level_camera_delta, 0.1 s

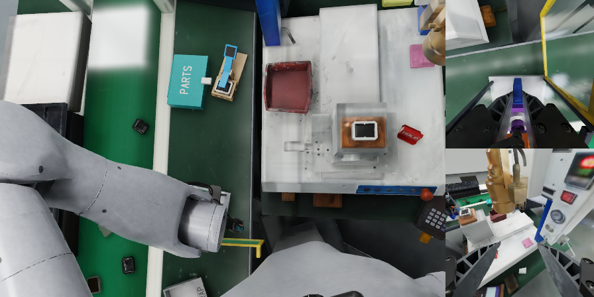R 384 589 211, -68 57 46, 56 0 83, 63. L -199 822 -44, -10 99 2, -19 0 -98, 14. Camera 829, -21 97 14, 98 21 0

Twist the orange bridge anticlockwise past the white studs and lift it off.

R465499449500480500476 L544494491500499499486
